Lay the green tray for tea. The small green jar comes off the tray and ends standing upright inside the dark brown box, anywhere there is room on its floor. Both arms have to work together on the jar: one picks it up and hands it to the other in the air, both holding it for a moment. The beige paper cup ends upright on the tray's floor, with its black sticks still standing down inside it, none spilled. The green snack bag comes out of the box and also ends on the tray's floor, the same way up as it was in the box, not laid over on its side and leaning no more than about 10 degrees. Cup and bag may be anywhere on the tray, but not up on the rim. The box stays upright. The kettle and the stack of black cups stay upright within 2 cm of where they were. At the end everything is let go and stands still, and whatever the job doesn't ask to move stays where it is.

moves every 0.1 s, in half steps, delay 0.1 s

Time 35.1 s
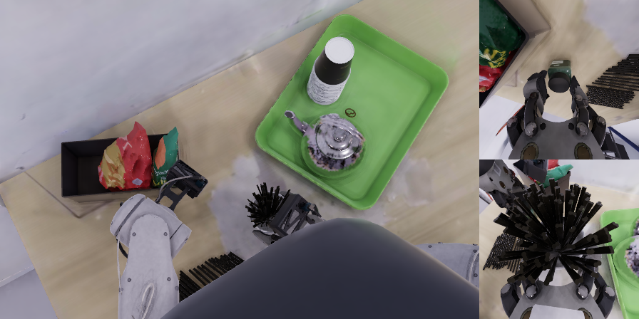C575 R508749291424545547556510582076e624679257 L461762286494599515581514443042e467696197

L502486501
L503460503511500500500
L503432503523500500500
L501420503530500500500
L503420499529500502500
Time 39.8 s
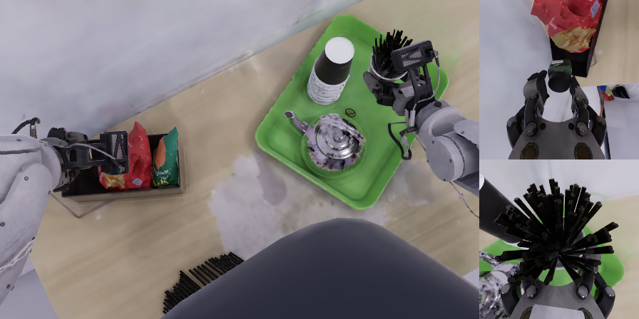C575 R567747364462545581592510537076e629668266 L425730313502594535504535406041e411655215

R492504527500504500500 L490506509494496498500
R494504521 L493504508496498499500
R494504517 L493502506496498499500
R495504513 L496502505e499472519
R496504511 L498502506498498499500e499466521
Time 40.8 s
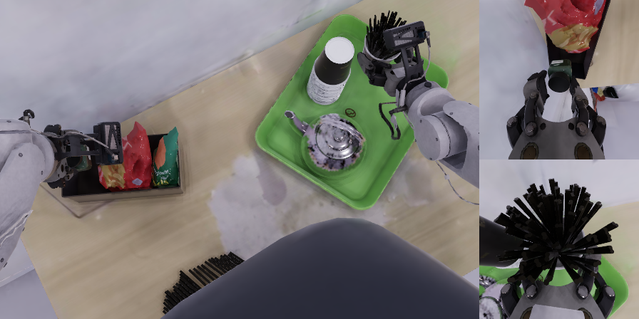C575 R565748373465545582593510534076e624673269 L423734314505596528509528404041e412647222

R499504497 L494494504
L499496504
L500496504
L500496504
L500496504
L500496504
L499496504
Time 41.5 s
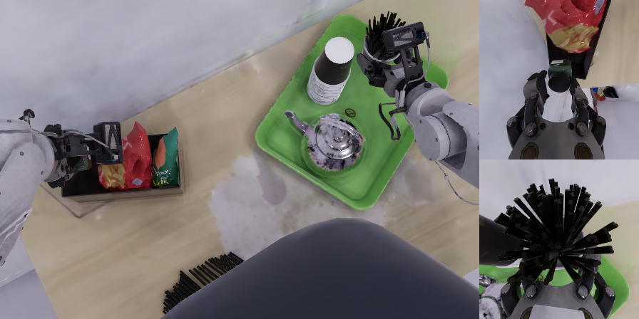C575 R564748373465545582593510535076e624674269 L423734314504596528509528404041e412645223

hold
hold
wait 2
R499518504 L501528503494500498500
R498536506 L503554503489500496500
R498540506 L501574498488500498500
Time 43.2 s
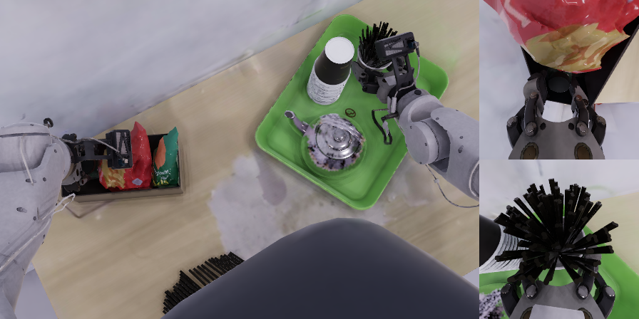C575 R564760374465545582593510535076e616681269 L423756316506597522510522403041e428653235

R500506500 L500520496
R501506503 L500518496e521506512
R499504502 L502518494e519504511
L495508496
L496502499
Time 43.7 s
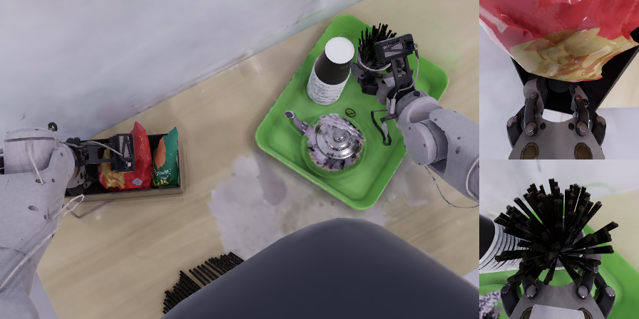C575 R564762374465545582593510535076e615682269 L423760315507597522510521403041e431655237

hold
hold
hold
R500500500500500500519 L500500500498500499514
R500500500500500500519 L500500500498500499507
R500500500500500500513
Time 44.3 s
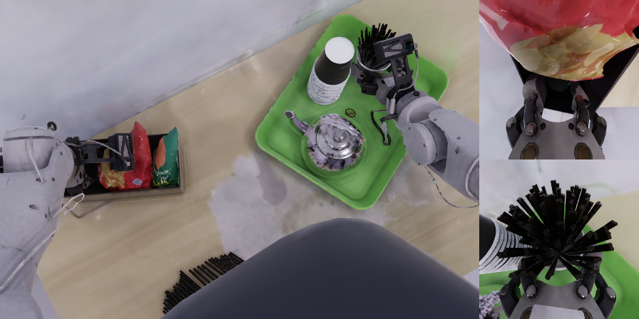C575 R564761374465545582593510535086e615682269 L423760316507597522510521403047e432655237

L500504496
L500504496
L501504496
hold
R506492485 L501472498
R511486470 L501442498
R515484471 L497430507
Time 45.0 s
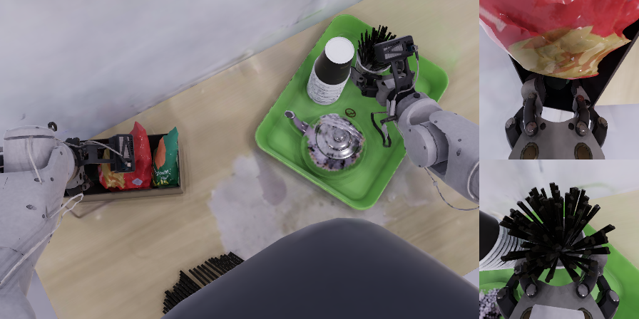C575 R564761372465545582593510535093e617681268 L423758314506598520510519402048e429653236

R518478462 L502430507503498497500
R523470451 L505428504503494497500
R519476454 L502438505503494497500
R519464460503494497500 L508460507504488491500e483470494
R520446463508490496500 L512478507502478488500e489482496
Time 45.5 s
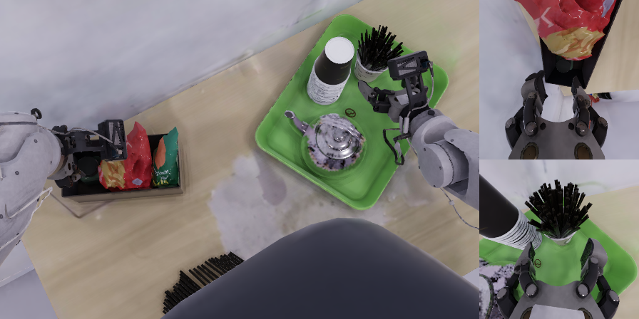C575 R568755362464544582593510535093e626673264 L424742315508597522515521403048e419643232

R519446467508490495500 L505486504503480493500
R507446471508486495500 L509490505504478489500
R496438471510482497500 L513494505503476486500
R495440474509482499500e526442504 L514496503502478488500
R484448468506482500500e520448503 L514498503504478489500
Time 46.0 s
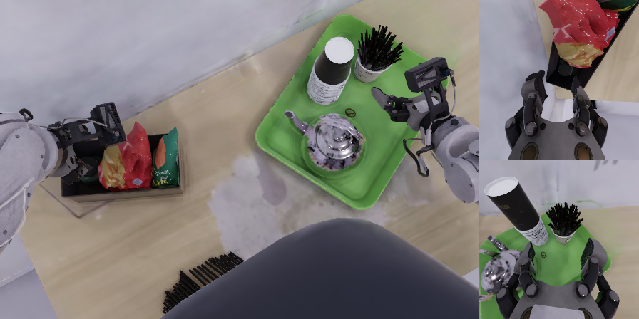C575 R570740355456538581589505546093e635658265 L426739317512596527536521409048e417642230

R476448461506482502500 L516500504505476487500
R470454461505482504500 L515500501502478488500e494500493
R469456458503482503500 L517500500502478488500e494500493
R465454457503480503500 L515500501502476490500
R465458457503480503500 L515500501502478490500
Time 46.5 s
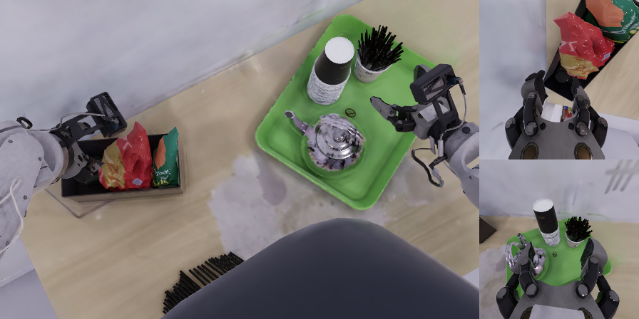C575 R564727347443532576581504559093e639646266 L430739318515593533557519420048e415643228

R465462457502482505500 L522500500502478488500
R464460454502482505500 L524500498502474488500
R466460460502482505500 L524502498502478490500
R461468462501482503500e510504461 L527502497502478490500
R453474459502478501500e506510468 L527500497502474490500
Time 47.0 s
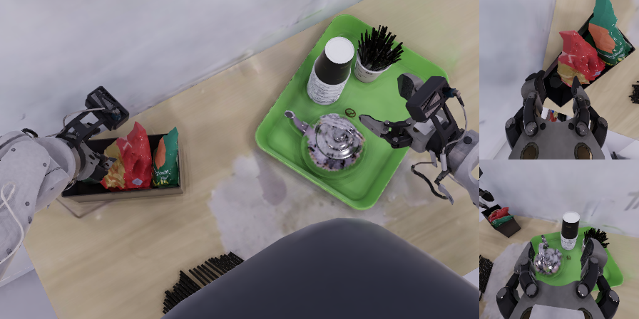C575 R554717336429527565569505573093e641641263 L435739318516591538574515434048e413645225

R454472468504480501500 L527500497502478490500
R449486470503480499500 L531502497502476490500
R439498464500476496500 L534502496502472490500
R444502468500478496500e492504527 L532502495502480490500e501526485
R443510474500478494500e486502542 L532502495502480490500e503526486
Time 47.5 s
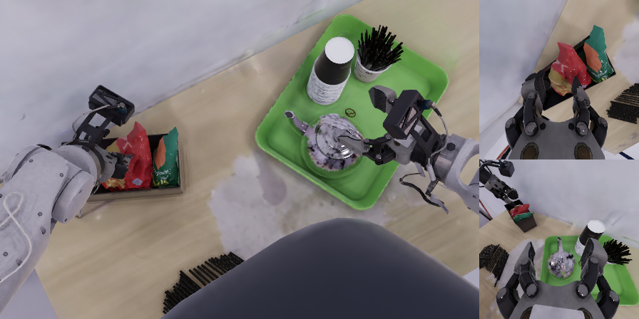C575 R542714327419528551554503584093e640640264 L442739318513589544588510453048e413648223

R437518474499476491500 L532502495500472489500
R444518479499478491500 L534502494499478491500
R444522479499478491500 L537502497501478492500
R438530477498474489500 L540502496502474490500
R439536464499470485500 L541502494500480489500
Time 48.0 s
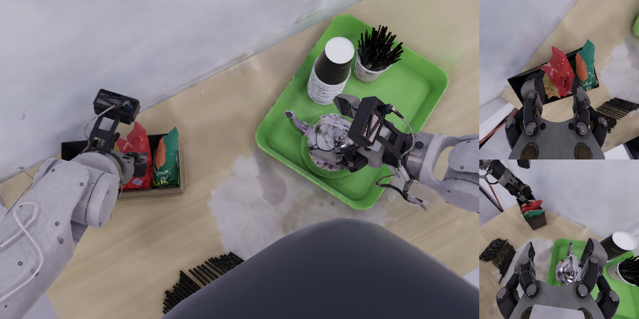C575 R528718323413533537539502592093e630635285 L448740318509588547597504475048e414653221

R442532467499474487500 L538502495501478492500
R444530473498476489500 L535500498501476492500
R445526475499478491500 L540502496501480492500
R467518485500488496500 L522500498500488494500
R473516488500490496500 L522500498500492494500
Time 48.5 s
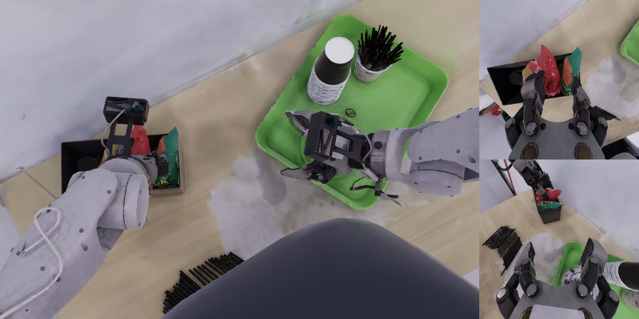C575 R515725316411542519521499598093e613631303 L456740317505587549600498494048e416658221

R473516488498490495500e451492529 L515500499501488496500
R471512487498490495500e448490530 L520500497500490496500e510520495
R477510487500490496500 L518500496500492496500e510520495
R482508491501492496500 L513500499501492496500
R485508494499494497500 L513500500501494496500
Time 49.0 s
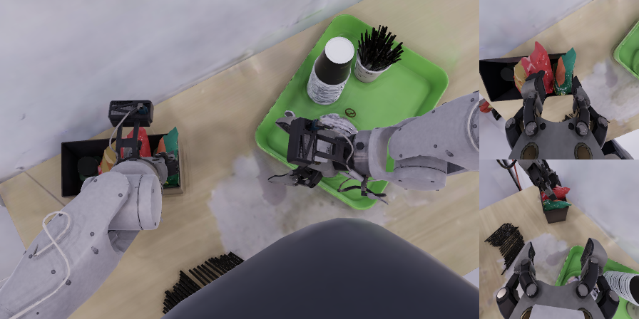C575 R509728314411545512513500599093e603630308 L459740316503587550600495503048e418661220

R485508494499494497500 L511500500501494496500
R485508494e465492515 L511498500501494498500
R485506494499496497500e462492516 L511500498499494497500
R488506493501494496500 L511498500
R493502497 L504500500
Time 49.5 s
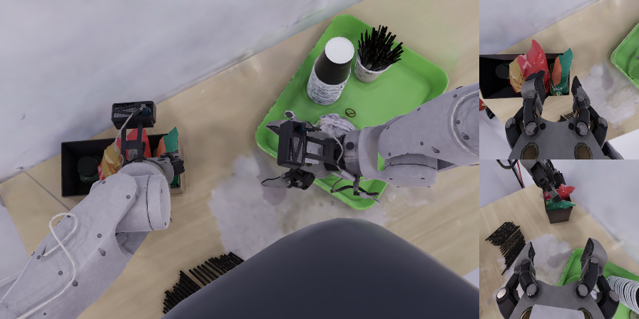C575 R506729313412547508509500600093e598629311 L462740316502586550600494508048e419663220

R498502499
hold
hold
L493522502499500487494
L483546504497498473494
L471556502496494475494
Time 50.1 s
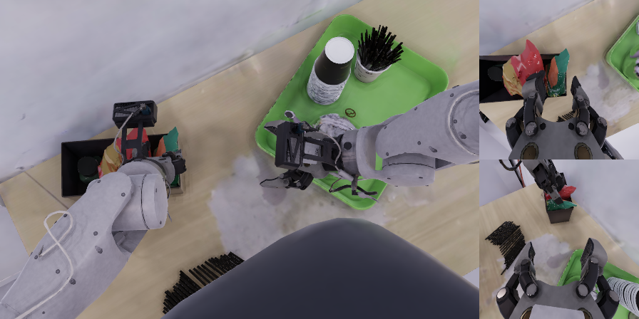C575 R506729312412547508508499600093e597629311 L462743317509586550599486506045e420664220

L478550502496496482500
L491528501497498490500
L499520502
L507520503
L506528500
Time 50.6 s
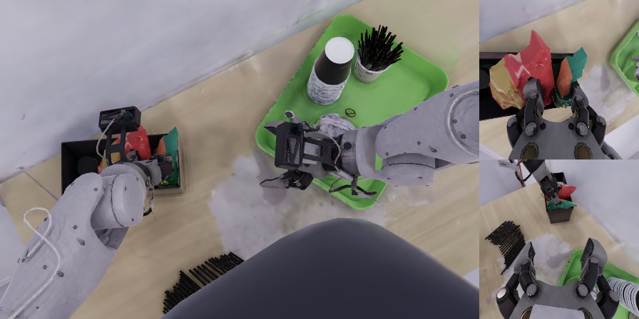C575 R506730312412547508508499600093e596629311 L459752317517586548597476509041e422668218

L503526499
L501522496
L501512498
L501512498
L500514500
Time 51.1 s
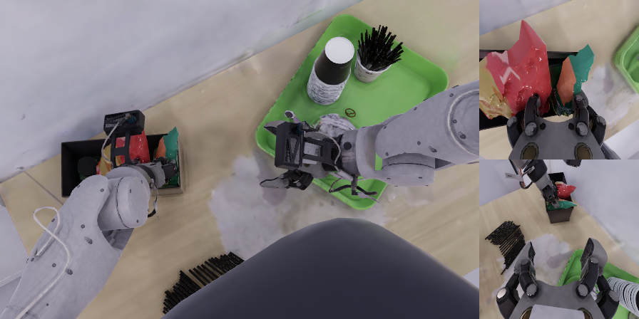C575 R506730312412547508508499600093e596629311 L460756318517586548596475509041e424670219

L499518497
L500518496
L498518495
L498514495
L496510494
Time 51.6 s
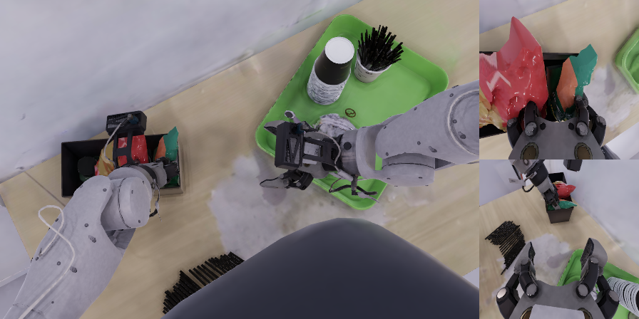C575 R506730312412547508508499600093e596629311 L461759318518585549596475509041e426671219

L496508494
L496506494
L496506494
L496506494
L496504494
L497504497
L499504497
hold
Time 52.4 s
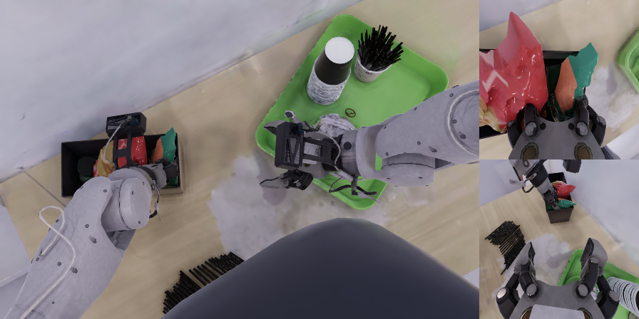C575 R506730312412547508508499600094e596629311 L460760317517586549597475509041e426671219

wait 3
L500500500500500500494
L500500500500500500494
L500500500500500500488
L500500500500500500488
L500500500500500500488
L500500500500500500494
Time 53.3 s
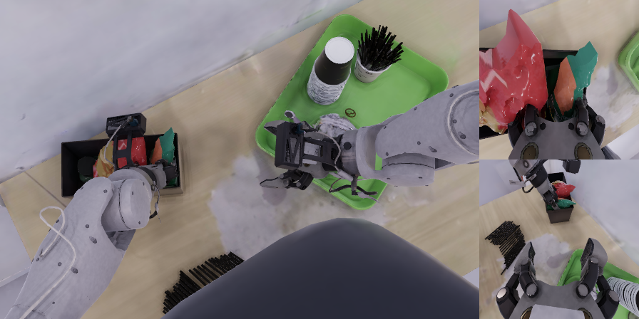C575 R506730312412547508508499600094e596629311 L460760317517586548597476509037e426671219

L500500500500500500494
L500480500500500500494
L500460500500500500504
L500424506
L500398511
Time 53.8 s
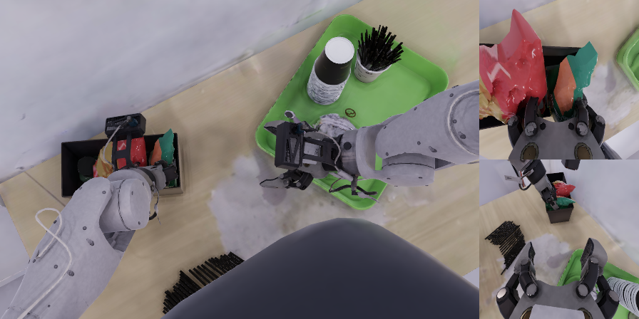C575 R506730312412547508508499600094e596629311 L460756316517587547597476510037e424669218

L500386513
L500388511
L500430511e486486493
L501468509e498502495
L502494501
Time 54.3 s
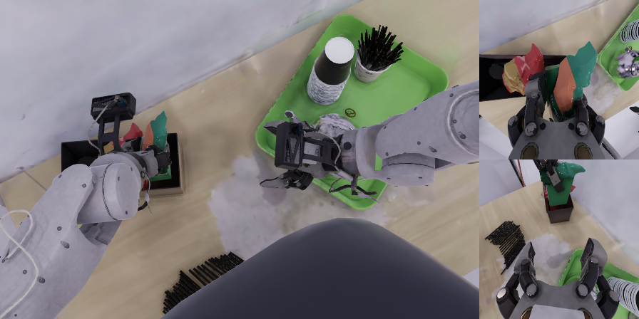C575 R506730312412547508508499600094e596629311 L460736317517586548597476509037e417663217

L501494503
L499494504
L500494504
L500494504
L500494504
L500494504
L500494504
L500494504
L501496503
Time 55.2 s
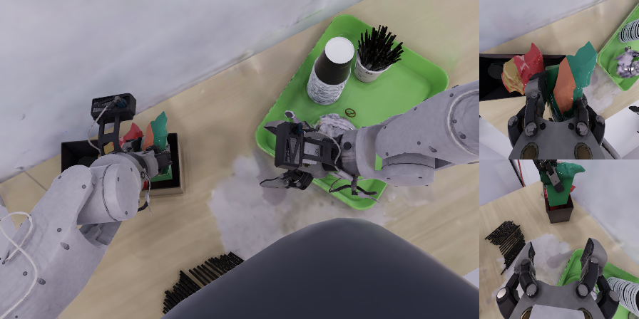C575 R506730312412547508508499600094e596629311 L460735317517586548597476509037e417664216

L499496502
L499496502
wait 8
L530496499500506500500
L561494497500512500500
L577494495500514500500
L573496493500512500500
L573498493500512500500
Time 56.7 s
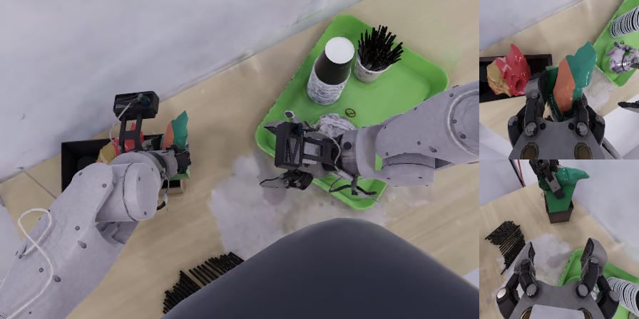C575 R506730313412547508508499600094e596629311 L470734317520586547597475502036e419664219

L569498494500510500500
L544500495500506500500
L536502496500506500500
L533504497
L536502496499504502500
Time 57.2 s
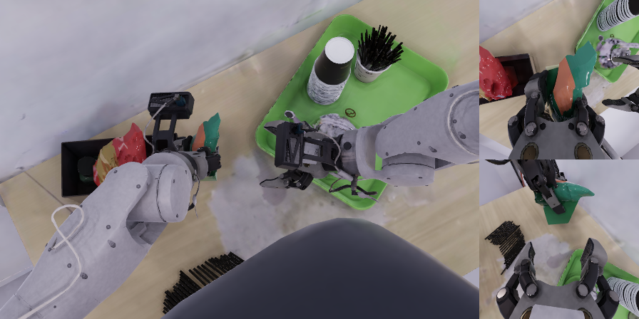C575 R506730313412547508508499600094e596629311 L483733316524585546597475496036e423665223

L529504496
L522502498500504500500e514512503
L518502498e513512500
L518504496
L518504496498502499500
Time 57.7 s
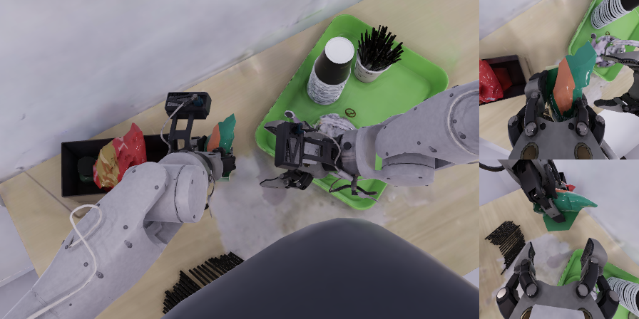C575 R506730313412547508508499600094e596629311 L489733316524586546597476494036e426667224

L518504496
L516504497
L510504497
L503504497
L501504498
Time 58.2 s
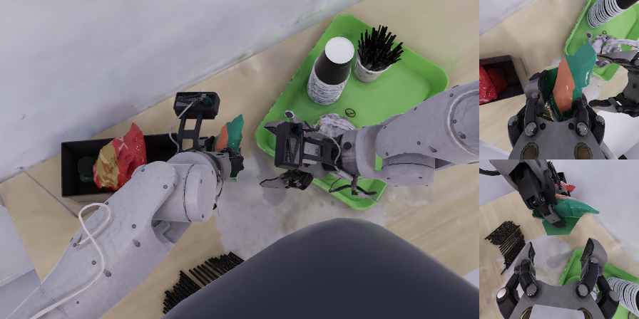C575 R506730313412547508508499600094e596629311 L492732316525586545597475493036e428667225

L501504498
L501504498
L501504498
L501504498
L503504499
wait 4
R477512498500496500500
R458522497500492500500
R455524496497490501500
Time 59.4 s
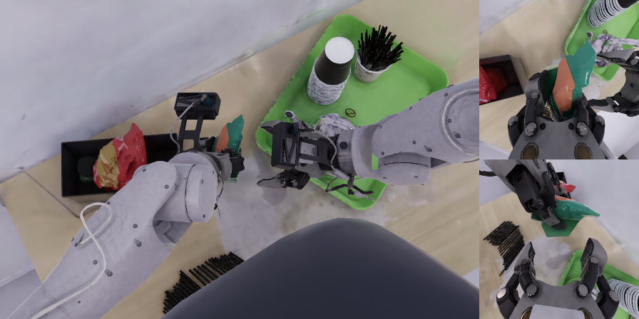C575 R503731313412547507507499600094e594630312 L492733315525586545597475493036e428667225

R463520495497492501500
R471516498e449506511
R475512497e450500509
R482512496
R485510499
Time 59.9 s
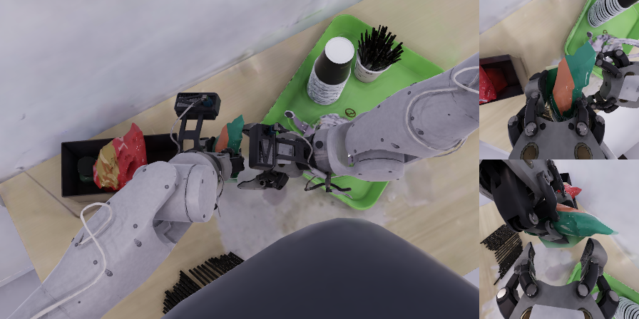C575 R495735312412547503503500600094e583633315 L492733315525586545597475493036e428667225

R487508500
R487506500e467498503
R487506500e463496503
R488508498
R494504500
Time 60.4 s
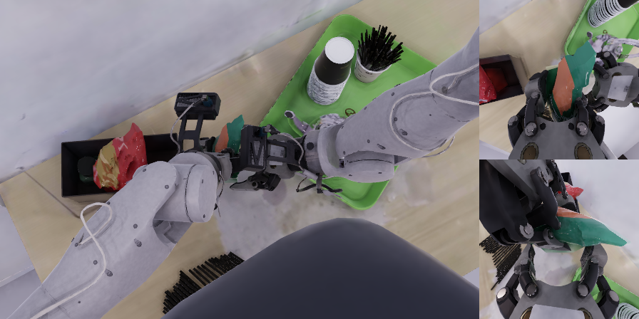C575 R492737312412547502503500600094e577633315 L492733315525586545597475493036e428667225

hold
hold
hold
R499500502502500501492
R500500500502500501492
R499500497500500500484
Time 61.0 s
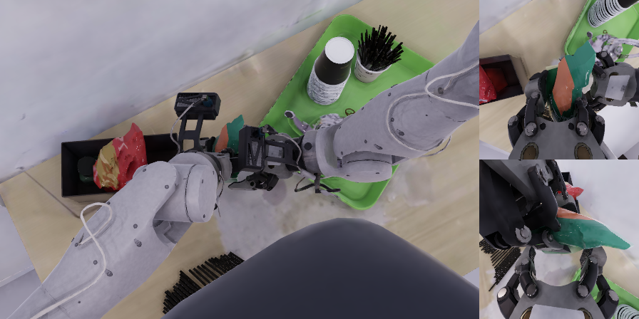C575 R491737313412547503503500600089e576634315 L492733315525586545597475493036e428667225

R499500497500500500484
R499500497500500500484
R501500498498498499484
R501500498498498499484
R501500498500500500484
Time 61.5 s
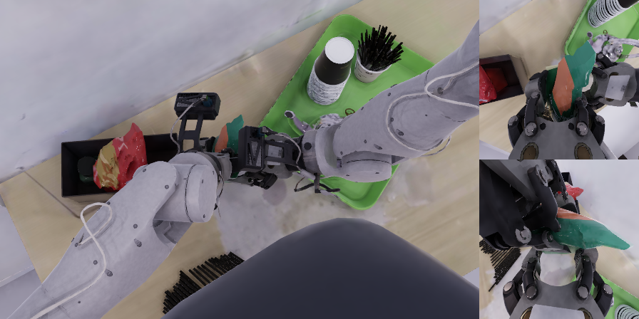C575 R491737313412547502503500600064e576634315 L492733315525586545597476493036e428667225

R501500498500500500484
R501500498500500500484
R501500498500500500492
R501500498500500500492
R501500498500500500492
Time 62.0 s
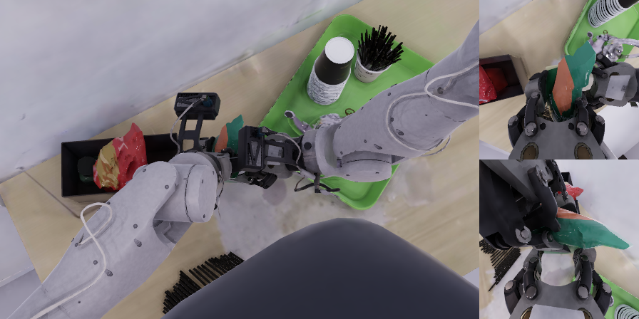C575 R491737313412547503503500600061e576634315 L492733315525586545597476493036e428667225

hold
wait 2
L501500498500502500515
L501500498500502500515
L498500499500500500510
L496500500
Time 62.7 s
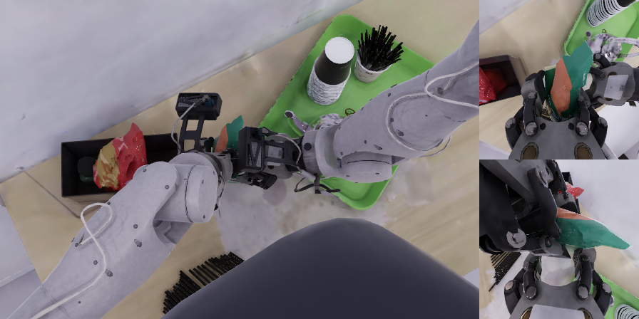C575 R491737312412547503503500600061e576634315 L492733315526586545597475492049e427667225

L496500500
L496500500
L496500500
L482480496499500485500
L470458489499500468500
L456444488501498468500
Re478492500 L456442486501498475500
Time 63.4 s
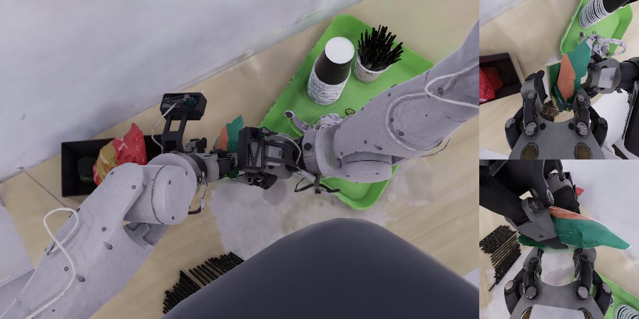C575 R491737312412547502503500600061e576633315 L489727313538582544592462492050e423667220

Re474490501 L469456491500498483500
R533472504501510498490 L460444483500498494500
R568444513501526498490 L451424467
R587432520500534500490 L436410461e456474447
R588432520497534501490 L436414455e458474441
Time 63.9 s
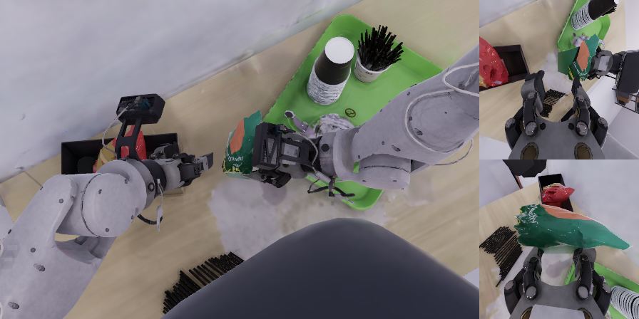C575 R500730314413547513514499599061e581627314 L478712307546578543588453492050e413663210

R580446519499530502490 L461452473
R571460520500528500490 L488484493
R568470517500526500490e578480467
R569474515500524500490e578486463
R571480516499524502490
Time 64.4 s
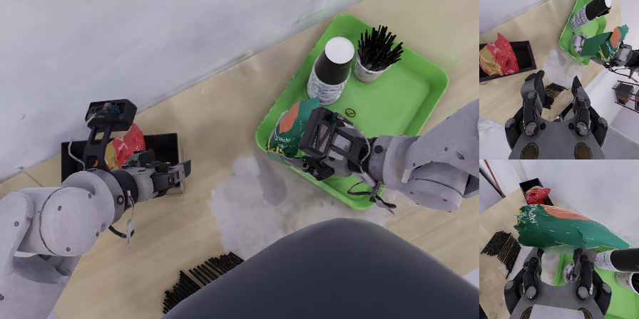C575 R519720318418547533537499593061e601618308 L472703302545577544588453492050e408660203

R573482517500524500490
R574488515500524500490
R574490515500524500490
R574494515500524500490e539488470
R573496517500524500490e537492471
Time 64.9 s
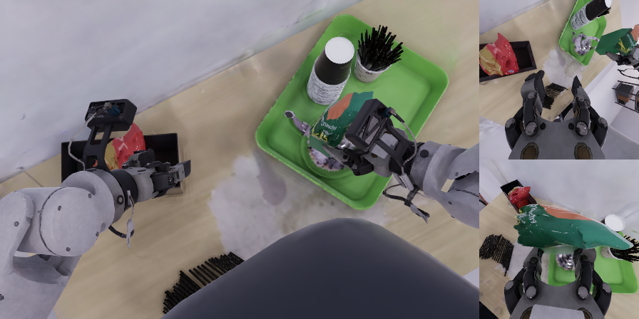C575 R537716321427547549556500583061e613614301 L472703302545577544588453492050e408660203

R572498518500524500490
R572502518501524498490
R571510520500526500490
R569520526500526500490
R566524529501524498490
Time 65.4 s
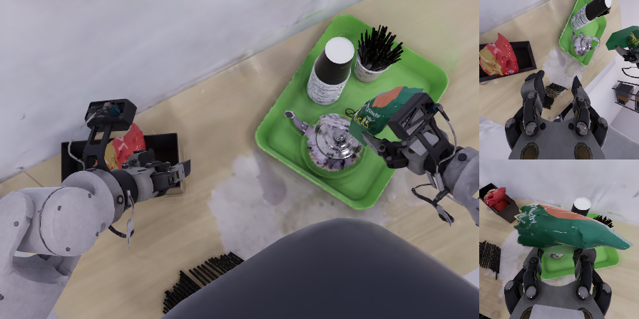C575 R555717326439547564572500569061e619614296 L472703302545577544588453492050e408660204

R556532534501524498490
R548542537500524500490e541548471
R545548538500524500490e543556465
R538548542500524500490
R533552544500522500490
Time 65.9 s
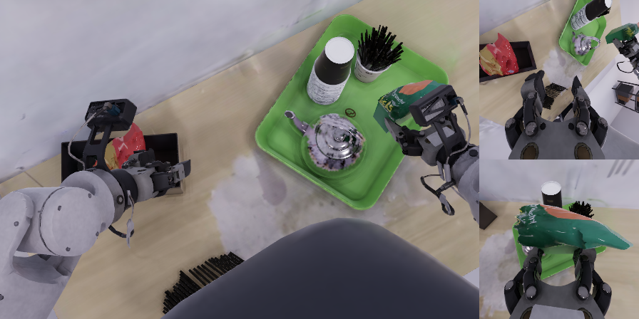C575 R568727335454547575585499553061e627624289 L472703302545577544588453492050e408660204

R529554543501522503490
R522556544501520503490
R515558546500516500490
R511556551502516501490
R501556549501514503490
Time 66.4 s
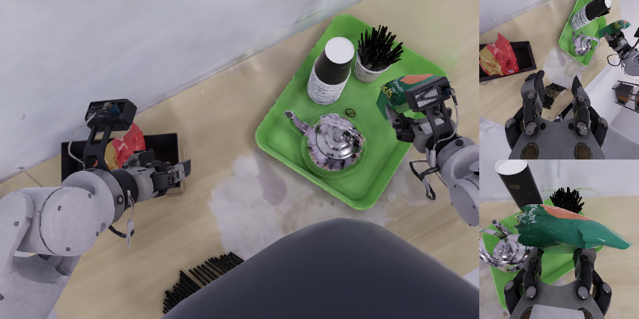C575 R573741345465548580591499541061e635645275 L472703302545577544588453492050e408660204

R492558544500510504490
R489550536501508503490
R492546527
R494540517
R498536512
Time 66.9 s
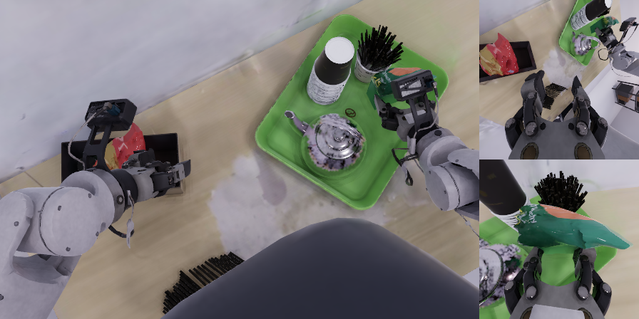C575 R572754354469547583594499535061e631664267 L472703302545577544588453492050e408660204

R498530510
R500526506
R499522504
R499518502
R499516502
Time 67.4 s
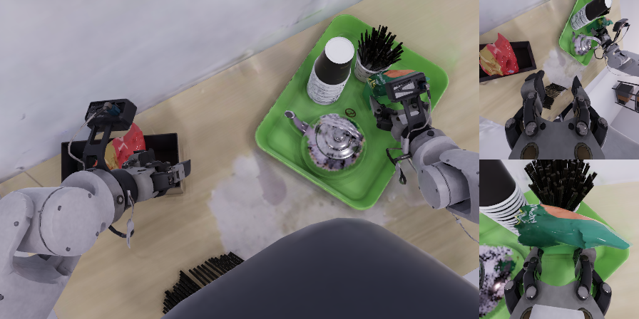C575 R571760355470547583594500535061e627671266 L472703302545577544588453492050e408660204

R502516501
R502516501
R500512500
R500506500
hold
